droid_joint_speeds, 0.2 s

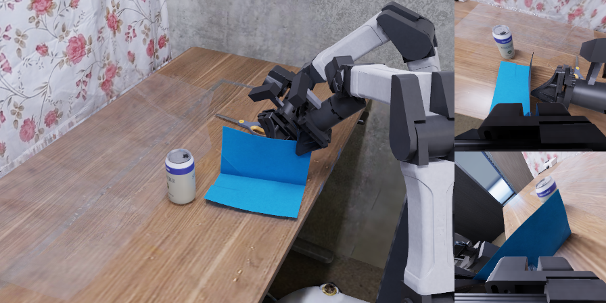R joints -1 116 71 -24 -63 -31, 380 -115 57, 18 89 -43, 75 -41 -53, 0. L joints -57 118 98 -45 -38 -61, 320 -106 108, 70 6 -71, 18 -98 10, 2. Camera 112 775 732, 33 -75 -57, -91 -41 0

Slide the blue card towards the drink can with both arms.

[0.35, -0.20, -0.36, 0.72, 0.20, 0.68, 1.00, 0.11, -0.49, -0.65, 0.24, 0.11, 0.18, 1.00]
